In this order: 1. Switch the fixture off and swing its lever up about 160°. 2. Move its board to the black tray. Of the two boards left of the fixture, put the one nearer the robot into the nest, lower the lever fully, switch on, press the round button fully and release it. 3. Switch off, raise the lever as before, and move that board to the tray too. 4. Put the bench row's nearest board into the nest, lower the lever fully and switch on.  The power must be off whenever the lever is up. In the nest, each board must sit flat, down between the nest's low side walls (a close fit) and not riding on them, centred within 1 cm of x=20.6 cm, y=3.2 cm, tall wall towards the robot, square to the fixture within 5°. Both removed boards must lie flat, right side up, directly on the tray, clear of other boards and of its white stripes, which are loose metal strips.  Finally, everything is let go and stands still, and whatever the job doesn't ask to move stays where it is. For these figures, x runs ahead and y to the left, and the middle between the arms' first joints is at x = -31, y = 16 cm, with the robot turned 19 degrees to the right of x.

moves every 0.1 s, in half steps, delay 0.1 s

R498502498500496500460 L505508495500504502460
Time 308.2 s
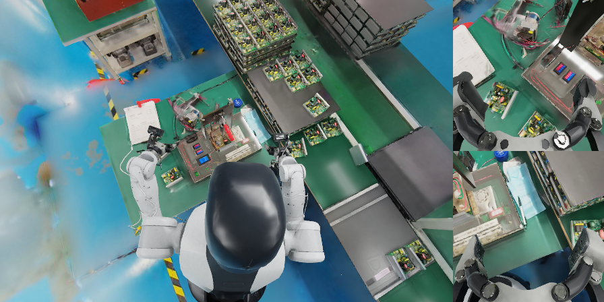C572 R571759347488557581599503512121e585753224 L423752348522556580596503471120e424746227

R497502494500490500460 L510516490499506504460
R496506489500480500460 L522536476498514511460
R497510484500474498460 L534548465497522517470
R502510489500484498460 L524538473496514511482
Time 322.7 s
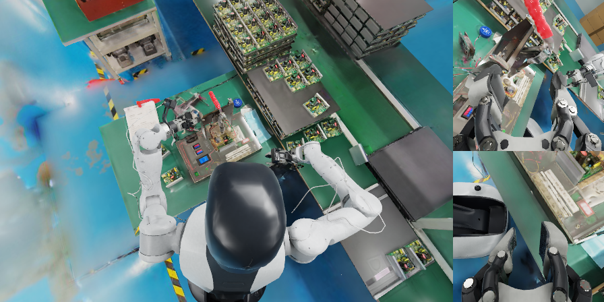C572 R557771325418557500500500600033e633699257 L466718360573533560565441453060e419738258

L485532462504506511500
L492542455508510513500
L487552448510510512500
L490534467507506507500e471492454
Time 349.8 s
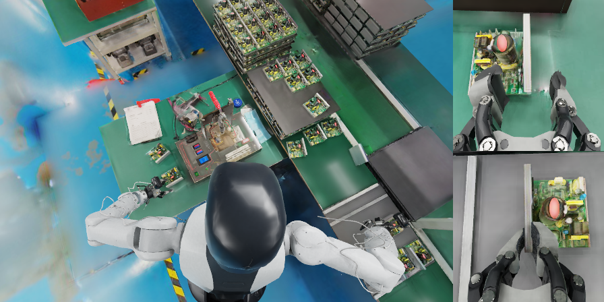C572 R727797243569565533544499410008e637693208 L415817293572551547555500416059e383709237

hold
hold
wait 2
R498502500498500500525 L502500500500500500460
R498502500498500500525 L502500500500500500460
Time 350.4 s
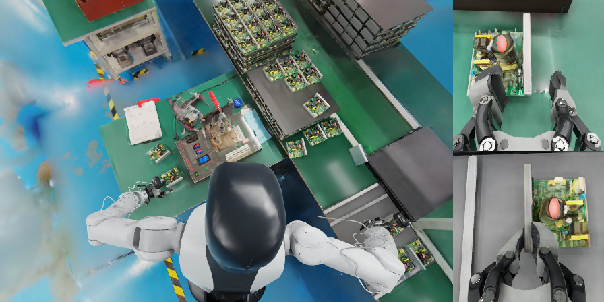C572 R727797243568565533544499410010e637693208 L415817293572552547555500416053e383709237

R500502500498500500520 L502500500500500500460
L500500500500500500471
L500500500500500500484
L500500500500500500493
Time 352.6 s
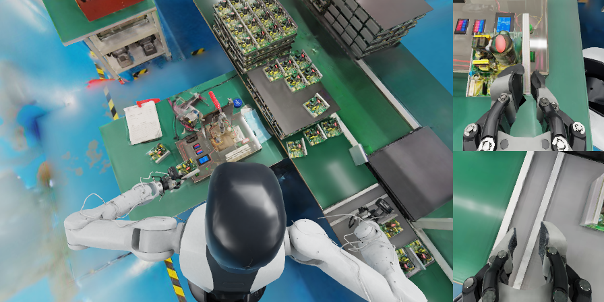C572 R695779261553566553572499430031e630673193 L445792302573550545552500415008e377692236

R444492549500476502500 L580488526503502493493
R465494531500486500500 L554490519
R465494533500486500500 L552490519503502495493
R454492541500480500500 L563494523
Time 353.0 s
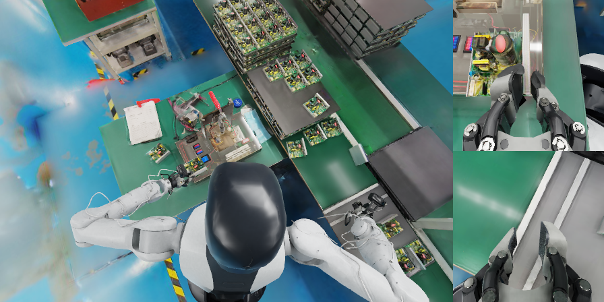C572 R687777269546566559580499440031e630671194 L456792305575549545552500414008e378697238

R442492551500476502500 L580488526505502495493e516552501
R461494533500484502500 L554488519503502495493e513538496
R462494535500484502500 L551492515
R454494541498480500500 L562496519502502498493
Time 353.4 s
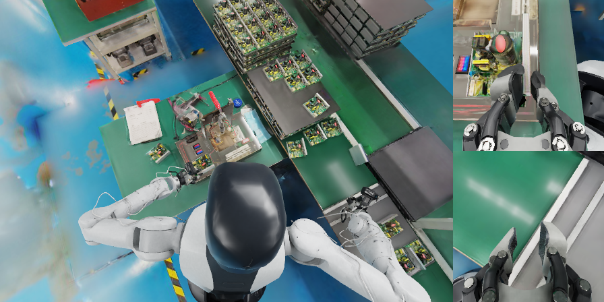C572 R678776277537566565587499451031e631671195 L468792309575549544551500414008e382706238

R442492553500476500500 L582488524505502493493
R461494533500484502500 L554488519505500495493
R465496531500486502500e507492515 L552494517503502495493
R461496533500484500500e507492519 L561498524
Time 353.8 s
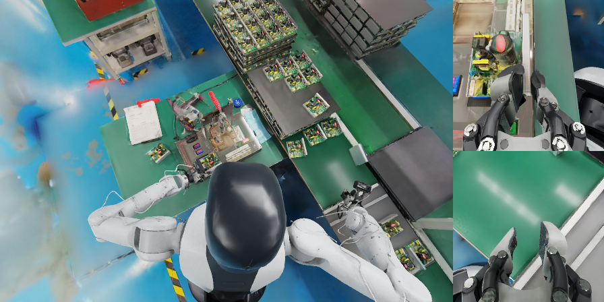C572 R671775285529567569592500462031e632670197 L479791312577547544550500413008e385713240

R451494543500480500500 L578494529
R468496526500486500500 L551494521
R480496516500492502500 L549498524
R486498511500494502500 L554508531502502498493
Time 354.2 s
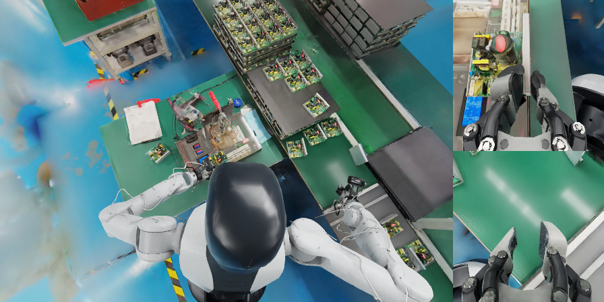C572 R664774291522567571596500471031e633670199 L490792316577546544549500413008e391720244

R482498515500492500500 L569506534
R486500511 L545502526e535536512
R492500503 L537504526e532530508
L534506529
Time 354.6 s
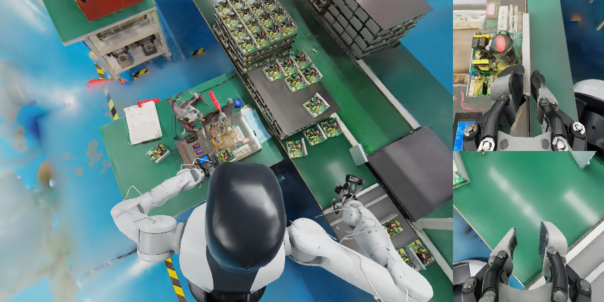C572 R662773293519567572597500475031e633670200 L501794321578545543548500412008e398728248

L535506526
L528504521
L523504516
L519500515
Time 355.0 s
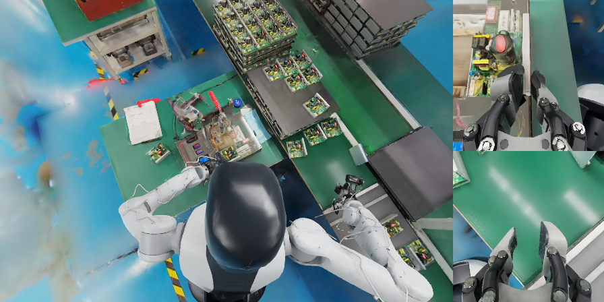C572 R662774293519567572597500475031e633670200 L505796325578545543548500412008e403731250

L514498510
L512498508
L512498508
L514498512
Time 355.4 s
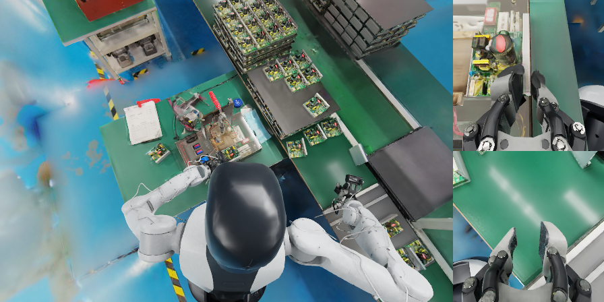C572 R661774293519567572597500475031e633670200 L508797326578545543548500412008e405733252

L514498512
L514498510
L509498506
L505496505
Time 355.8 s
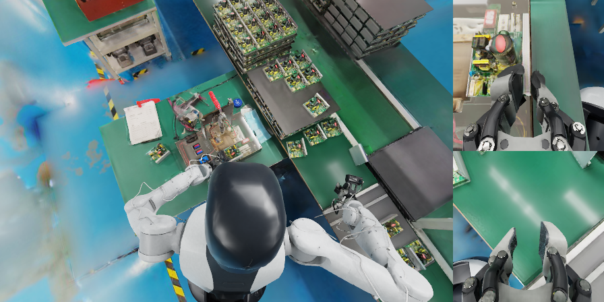C572 R661774293519567572597500475031e633670200 L510798328578545543548500412008e407734253

L503494504
L503494504
L503494504
L503494504
L505492503
L505492503
L504494501
L502494502
L502494502
L504494501
L504494501
L496494513
L490496522
L477496543504498499493
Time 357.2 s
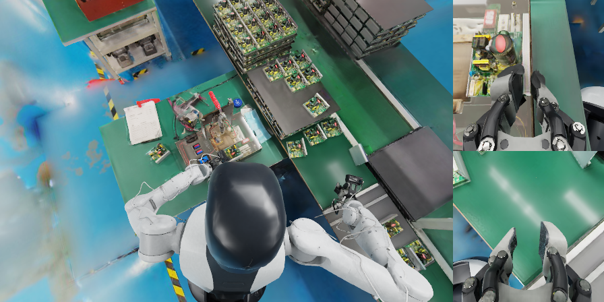C572 R661774293519567572597500475031e633670200 L509798329578545543548500412008e407734254

L471496554
L468496561
L469496556
L479496540
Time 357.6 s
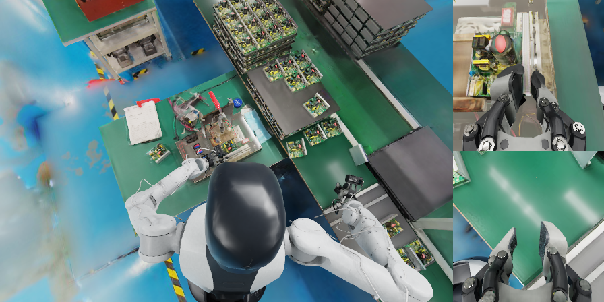C572 R661774293519567572597500475031e633670200 L503799339578545543548501412008e408733257

L484496533500498502493
L487494529
L487494529
L488496524
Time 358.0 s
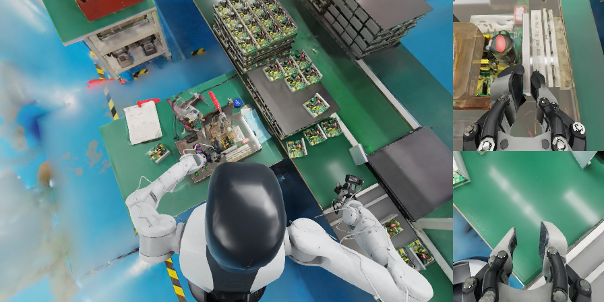C572 R661774293519567572597500475031e633670200 L500799344577546544548502412008e409732260

L493496518
L495498515497498505493
L497500517495498507493
L498498513
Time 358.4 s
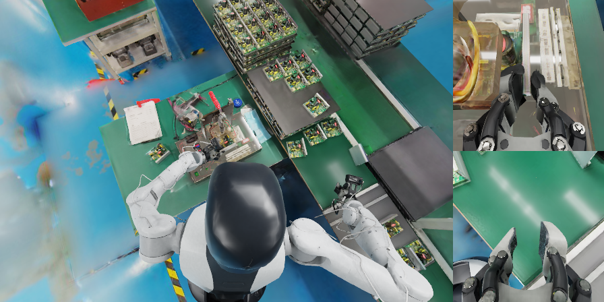C572 R661774293519567572597500475031e633670200 L498799347576548543549502413008e409731262

L498500513498500502493
L498504513497500505493
L498502513
L499500506
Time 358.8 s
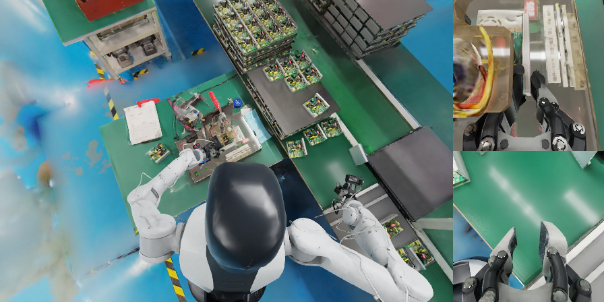C572 R661774293519567572597500475031e633670200 L498799349575551542548502413008e410731264

hold
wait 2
R498500500 L500500500500500500540
L500500500500500500540
R489500506500496500500 L489496494500500500540
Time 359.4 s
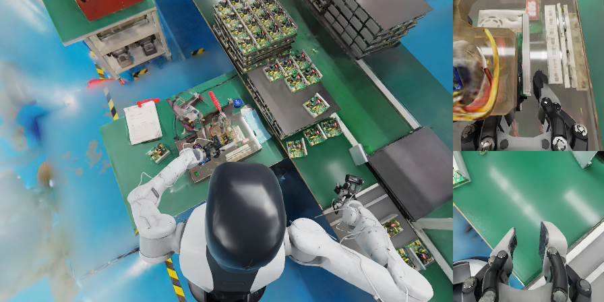C572 R661774293519567572597500475031e633670200 L498799349574551543549502413024e410731264

R481500509500492500500 L479492487500500500525
R461500519500484500500 L457486477500500500512
R446500526500476502500 L443482467500500500505
R448500526500478502500 L446484469
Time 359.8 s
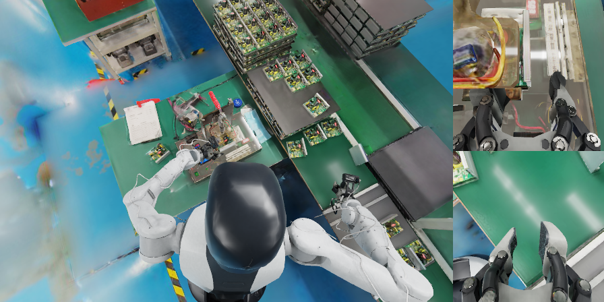C572 R656773296513567574599500483031e633670201 L492797347575551543549502413058e406729261

R449500523500480500500 L450478468498498500500
R442500527500476500500 L448468469498498498500
R436500530502474502500 L438466471498498498500
R461502519502484502500 L462480478
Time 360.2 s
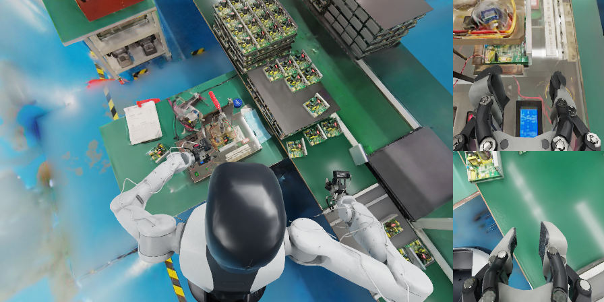C572 R644773302499566575600500502031e635670203 L480790341575551543550501413059e396722255

R461502519500484500500 L472468489495496495500
R449500523500480500500 L474448492492492489500
R436498530502474502500 L461436497492490491500e468470471
R459500520500484502500 L477462494495494497500e482484479
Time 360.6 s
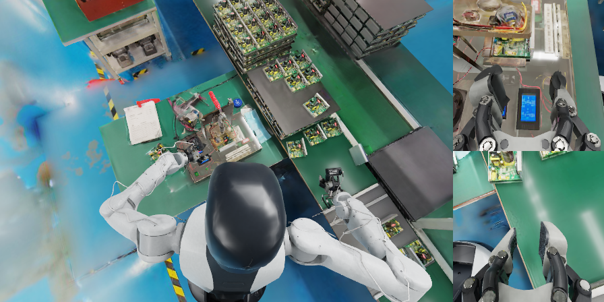C572 R636773305490566575599500513031e636672205 L475782339575549544553495415059e390717251

R463500519500484500500 L484458499495494493500
R449500523500480500500 L484444503490490490500
R436500530500474502500 L477430508490488490500
R459500520500484502500 L487456504495492493500
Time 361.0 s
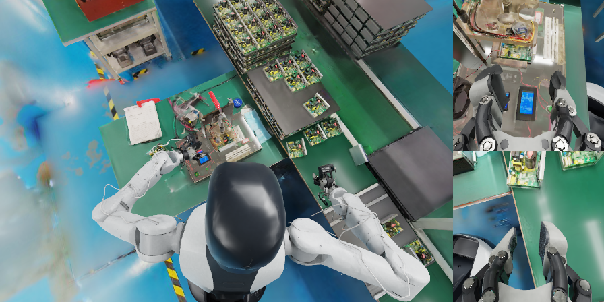C572 R626773309480566573596500527031e637673208 L472772340575546546558486420059e386713248

R465500519502484500500 L486456502495492493500
R455500522502480500500 L482444503490490490500
R442498529502476502500 L477428508490490490500
R465498519502484500500 L487456504495494493500
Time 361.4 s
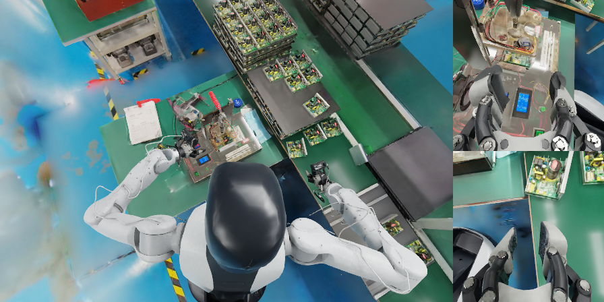C572 R617773313469565570592501540031e638676212 L469761341576544549562477425059e383707246

R467498518502484500500 L487454506495492493500
R457498520500478500500 L483442505490490490500
R444496526502474502500 L477428508492488489500
R467496520502486500500 L487454506495492495500e492484489
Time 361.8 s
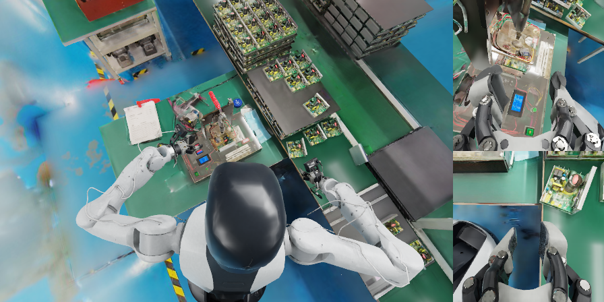C572 R608773316460565565585501553031e639678216 L465750343575541551565468431059e381701244

R468498516502486500500 L489456506495494495500e494488491
R458498516502480502500 L489444508490490488500
R447498522502474502500 L482430513490488488500
R470498515502484502500 L489456508495492493500
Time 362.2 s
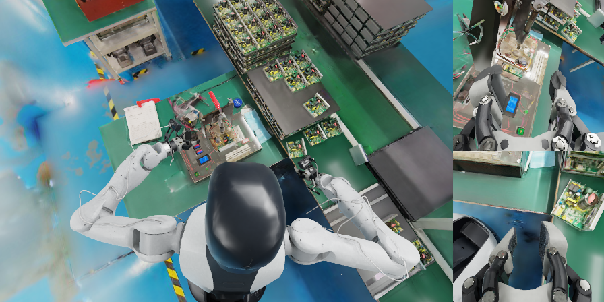C572 R600773319451564559577501564031e640681221 L463739345575539554567459438059e379697243

R470496515502484502500 L495456517495492493500
R462498515500480500500 L498448525490490490500
R451496519502476502500 L498430535492488487500
R470496514502484502500 L500456522496494491500
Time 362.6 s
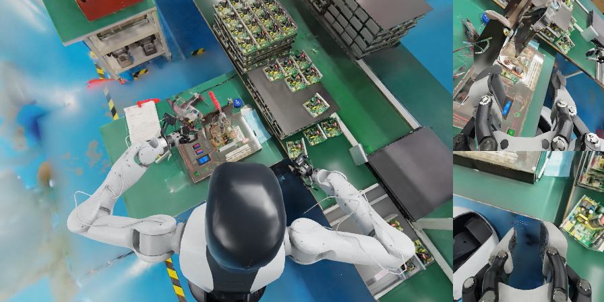C572 R592772321443563552568501574031e641684225 L462728349573537557568450445059e379696244

R473496511502486502500 L508466533497494492500
R466496512502480502500 L517466548492492489500
R454496514502474502500 L522452557491490485500
R472496513502484502500 L515468536494494491500
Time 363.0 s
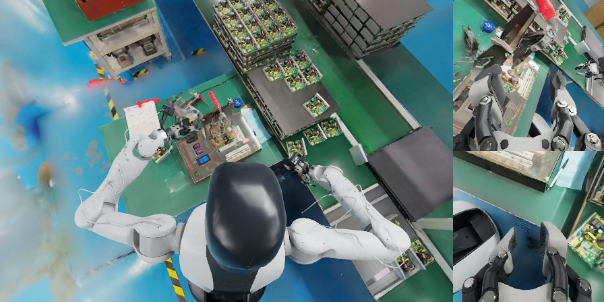C572 R584772323434562542555501584031e641688231 L464719358572534560566442453059e382701250

R475496510502486502500 L519478539497496492500
R469498508502480502500 L526484552495496493500
R457496510502476502500 L536480563494496491500
R473496509502486502500 L522486541497496494500e531528539
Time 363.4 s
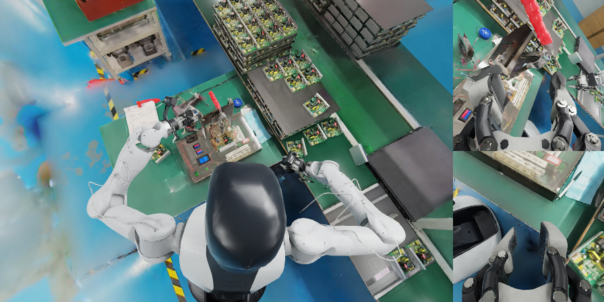C572 R579772323429561535545501589031e640690236 L468716366572533561565437457059e387706258

R473496509502484502500 L524488540499496494500e533526539
R467498506500478502500 L528488554497494492500
R457494510503474504500 L536484563494496491500
R455494510503472504500 L541494560495498493500
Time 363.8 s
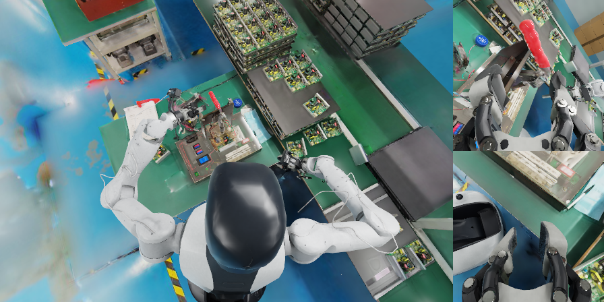C572 R572772323424560524532502595031e639693242 L474713376572531562563433460059e395711268

R455496510503472504500 L542504555
R461496511503478504500e486526535 L538508542498498498500
R469496508502482502500e487522529 L530508531
R472500505500484502500 L527512526
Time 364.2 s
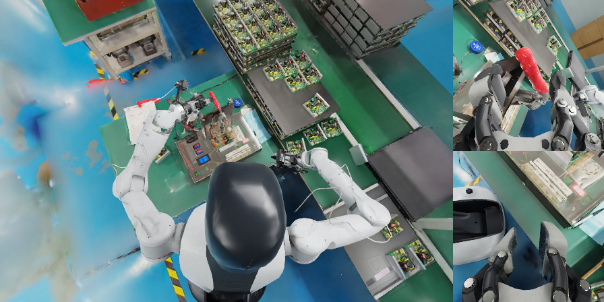C572 R564771325420559511514501599031e637697250 L482713385572530562561430462059e403712277

R474500505500486502500 L524514520
R481496507502490502500 L519510517
R485496505502492502500 L515508514
R489498504 L510506508
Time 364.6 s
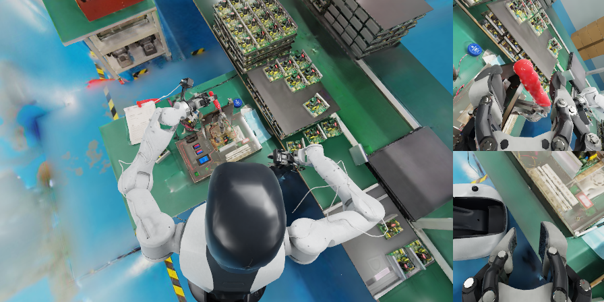C572 R560771324418558504505501600031e635699254 L486715389572530563561430463059e407712281

R491498506500496500500 L509506506
R493498505500494500500e495488519 L508506509
R491498506e496486521 L510508508
R493498505502496500500 L510508508
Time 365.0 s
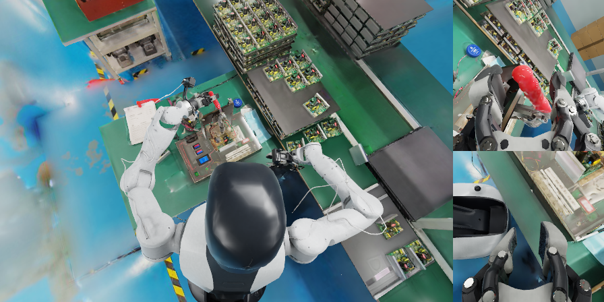C572 R558771324418557501501501600031e634699256 L488716391572530563561430463059e409712282

R493496505 L509506506
R496498503 L505504503
Le508508499
hold
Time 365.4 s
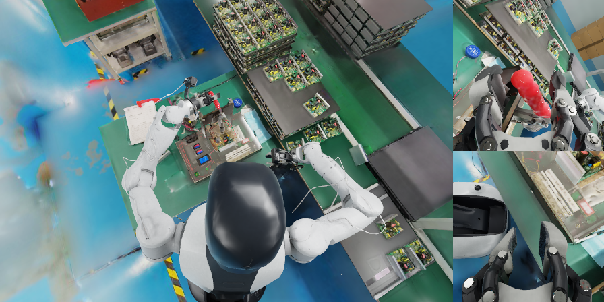C572 R557771325418557500500500600031e634698257 L489716392572530563561431462059e411713283

hold
L498504500
L498504500
hold
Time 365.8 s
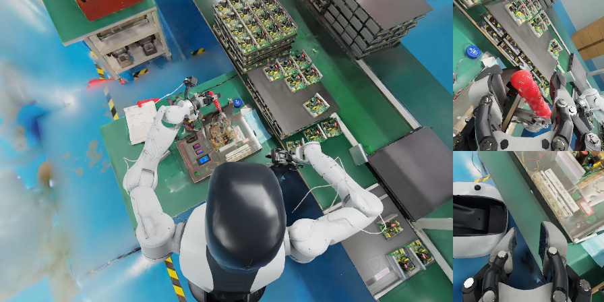C572 R557771325418557500500500600031e634698257 L489716392572530563561430462059e412713283

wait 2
L507494493505502503500
L514484487507502505500
L520470474516506511500
L522464466524510518500
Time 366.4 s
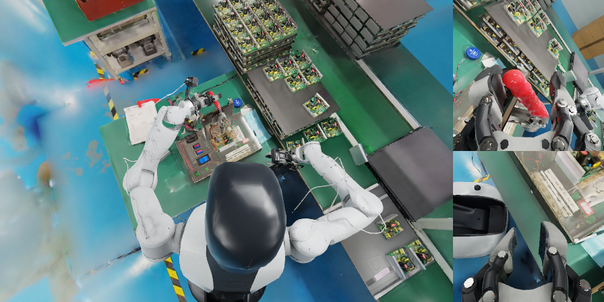C572 R557771325418557500500500600031e634698258 L491714390572530563563434459059e411713283

L529462456530512521500
L532466454532514521500
L535472447532516521500
L535478445531514523500
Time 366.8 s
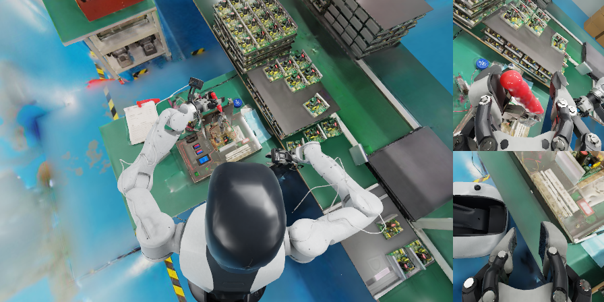C572 R557771325418557500500500600031e634698258 L495708382572527564568457441060e406711280

L536486443531514523500
L536492441531514523500
L536500441531514523500e487506484
L536506441531514523500e489510484
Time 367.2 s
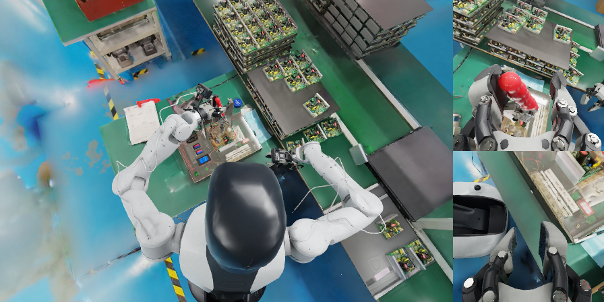C572 R557771325418557500500500600031e634698258 L501705373572525564569484429060e402710277

L536514441528514521500
L532518441528514521500
L531526444529514523500
L529530448531512523500
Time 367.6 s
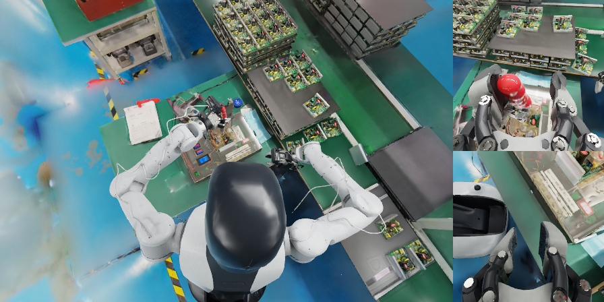C572 R557771325418557500500500600031e634698258 L507708363574523564563511423060e400711275

L526536453531512523500
L522540455529512523500
L517546460529510523500
L516548465529510523500
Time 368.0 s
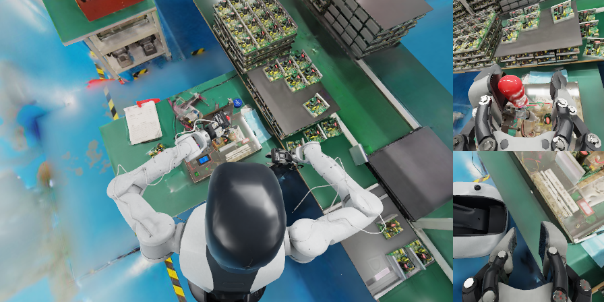C572 R557771325418557500500500600031e634698258 L510713356574520564555535424060e398711272

L515552469527510524500
L511552472527510524500e499514486
L510556476529510523500e499516486
L509558480528510521500
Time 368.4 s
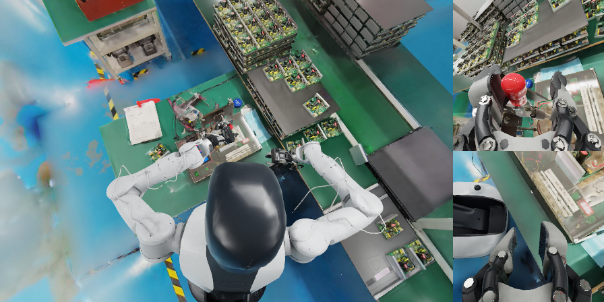C572 R557771325418557500500500600031e634698258 L512722351575519564542560432060e397712270

L506560487526510522500
L503560491527508524500
L498554498524506522500
L496550501522506518500
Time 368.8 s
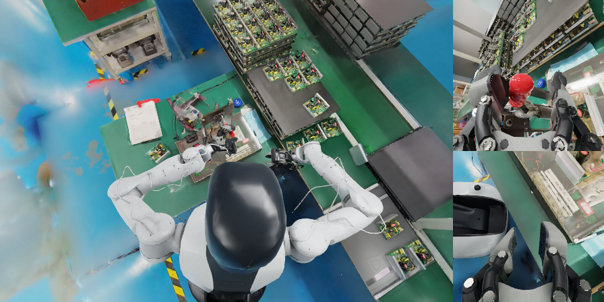C572 R557771325418557500500500600031e634698258 L513732350576517563527579445060e398714269

L497542505517504515500
L495536507512504512500
L495530507512504510500
L496528509512502510500
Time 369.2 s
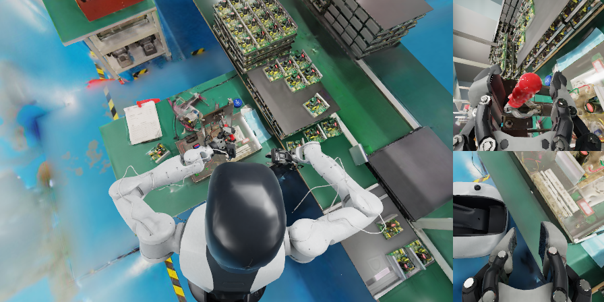C572 R557771325418557500500500600031e634698258 L512739351576516562517589457060e398715269

L495526507510502508500
L497524505507502507500
L496516503
L498510500
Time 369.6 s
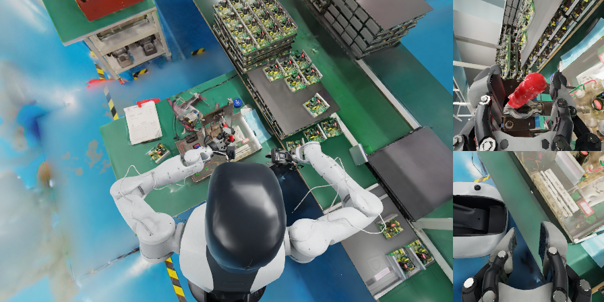C572 R557771325418557500500500600031e634698258 L512742352576515563513592462060e399715269

L491502494
L484494489
L464488472
L452482458
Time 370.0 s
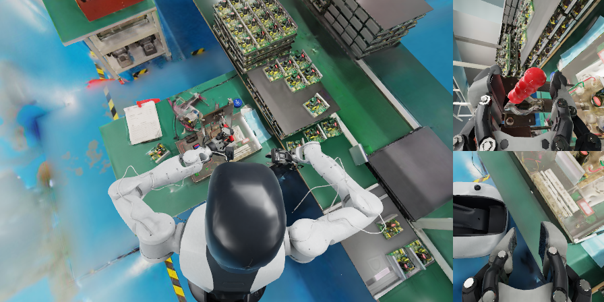C572 R557771325418557500500500600031e634698258 L509742351576516563512592462060e397713268

L457486463
L459504463494496501500e468486457
L450518460488492500500e467484451
L446528457484492501500
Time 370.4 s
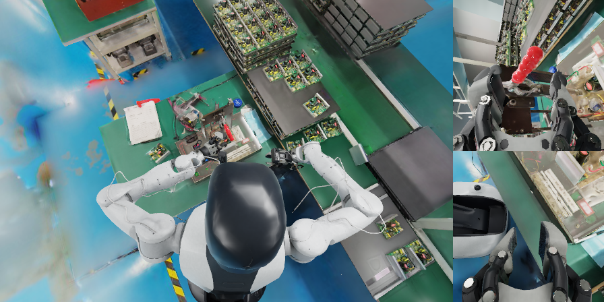C572 R557771325418557500500500600031e634698258 L500741343575518564512591460060e389709260

L451538464482488501500
L454550470478486502500
L465548474478488502500
L463548476480486502500
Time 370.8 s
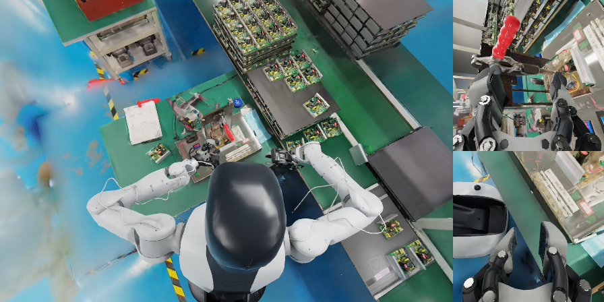C572 R557771325418557500500500600031e634698258 L491749337569527567515585449060e385705253

L461552473478484500500
L465552474478488502500
L465550474478488502500
L461554473478486502500
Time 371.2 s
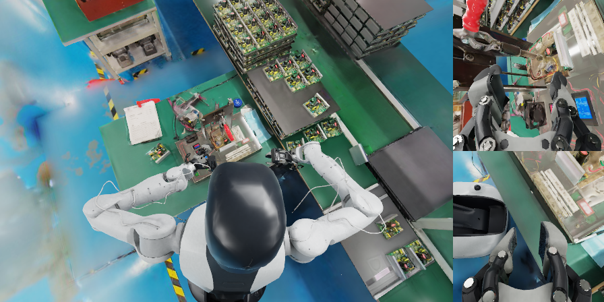C572 R557771325418557500500500600031e634698258 L483758333562538569520577439060e383704250

L463548474480486502500
L463548474480486502500
L461552475478484500500
L463550476478486502500
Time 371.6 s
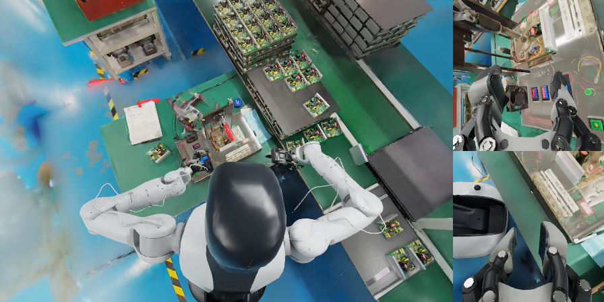C572 R557771325418557500500500600031e634698258 L476768328555548569527568431060e381702247

L461550476478488502500
L459554473478486502500
L461550476480486502500e497502482
L461550475478486502500e499504484
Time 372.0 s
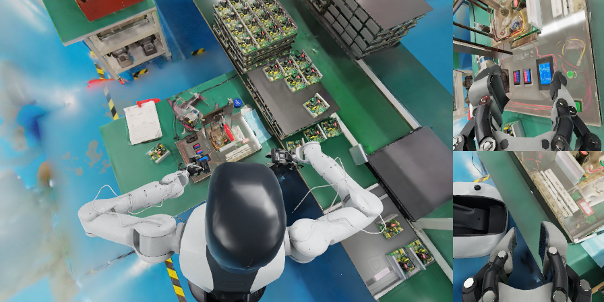C572 R557771325418557500500500600031e634698258 L468778324548559565533557425060e381701245

L459552477478484502500
L461548476480486504500
L477526488490492502500
L482522489492494499500
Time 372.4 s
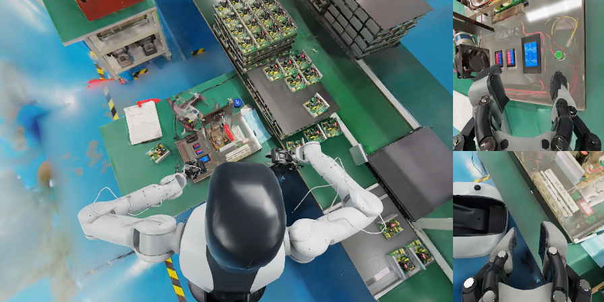C572 R557771325418557500500500600031e634698258 L461787319541568561540547421060e381702243

L479526487490494500500
L477526488488494502500
L482522489490494502500
L486516490492494501500
